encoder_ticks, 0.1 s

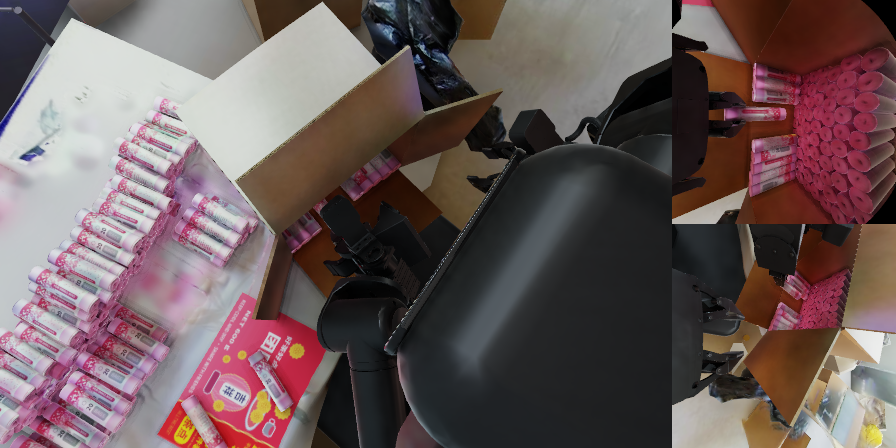R joints 78 -94 31 -135 -42 -38 -61, 98 -298 152, 64 3 -77, 6 -100 1, 49. L joints 14 8 -50 -110 39 47 53, 246 -91 42, 54 -20 -82, -28 -96 5, 23. Camera 171 50 946, 10 -16 -98, -84 -55 0
2938,980,2396,507,1570,1618,1355,49,2205,2134,1479,799,2488,2580,2653,23

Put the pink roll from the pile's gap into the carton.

2938,980,2396,507,1570,1618,1355,50,2167,2150,1467,843,2518,2544,2645,10
